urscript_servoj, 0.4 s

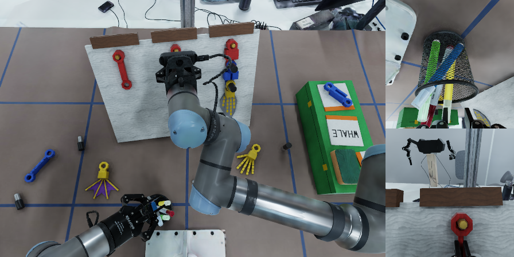R joints 24 -42 86 -63 49 59, 611 21 253, 88 11 -46, 11 -99 -1, 7. L joints 6 -98 -109 -157 -55 -198, 210 80 129, 46 -66 -59, 84 54 5, 27. Camera 199 -14 797, 34 -2 -94, -1 -100 2
servoj([0.4250, -0.7311, 1.5006, -1.1030, 0.8582, 1.0305]) # right
rq_move(233) # right
servoj([0.0992, -1.7186, -1.8969, -2.7356, -0.9668, -3.4583]) # left
rq_move(176) # left

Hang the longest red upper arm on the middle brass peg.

servoj([0.4275, -0.7311, 1.5006, -1.1036, 0.8581, 1.0291]) # right
rq_move(255) # right
servoj([0.0824, -1.6564, -2.0716, -2.5485, -0.9076, -3.2302]) # left
rq_move(177) # left
